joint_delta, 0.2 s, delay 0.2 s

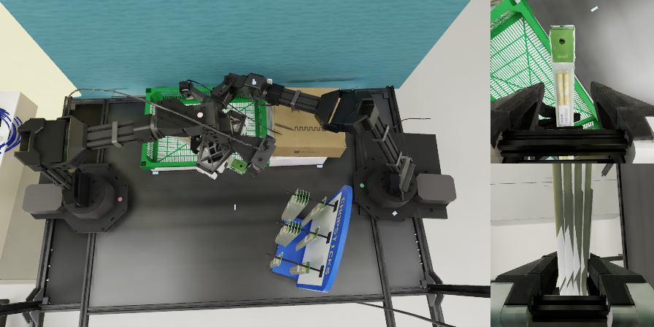R joints -22 40 -26 83 85 -12, 74 119 232, -85 51 -13, 10 -8 -99, 21. L joints 4 10 -19 0 94 35, 29 35 280, -2 -7 -100, -86 52 -2, 47. Camera -251 1 1032, 33 -1 -95, -4 -100 0

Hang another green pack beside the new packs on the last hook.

R500500500500500500497 L506509511509512515501
